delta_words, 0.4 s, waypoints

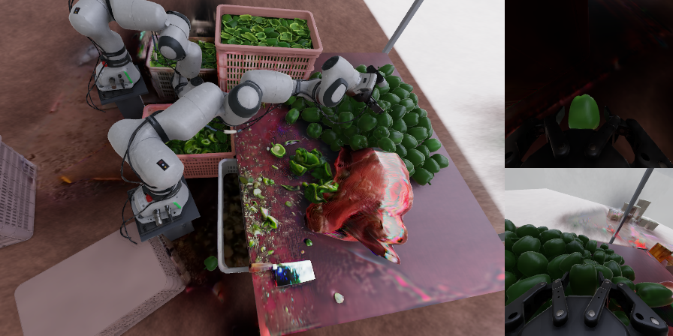R 636 725 730, 84 53 -7, 7 -22 -97, 66. L -224 1276 1182, 5 94 33, 88 11 -46, 87. Camera 1302, 8 88 47, 100 -9 0

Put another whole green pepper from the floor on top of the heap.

R left 1 down 1 near 1 tipaway 0 close 1 L down 6 cw 1 close 59
